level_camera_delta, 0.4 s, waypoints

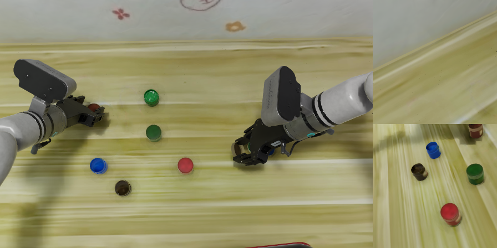R 112 759 129, -55 82 -17, 17 31 94, 34. L -209 792 228, 24 87 43, 87 0 -49, 46. Camera 863, 0 97 23, 100 0 0

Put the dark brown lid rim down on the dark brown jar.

R432385500459530560489 L500500500500500500501
